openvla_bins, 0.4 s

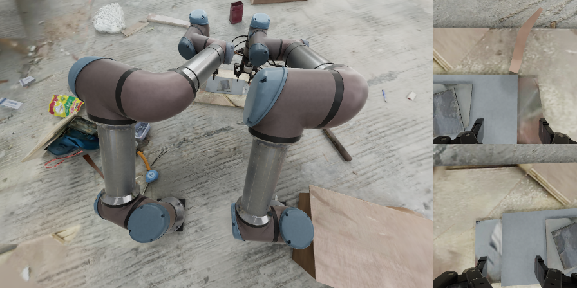R 162 -384 845, -4 33 94, -97 -22 4, 63. L -53 -408 859, 6 35 94, -99 -12 11, 70. Camera 737, -1 -34 -94

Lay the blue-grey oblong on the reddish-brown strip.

154 105 86 127 133 126 255 101 105 88 128 121 130 255
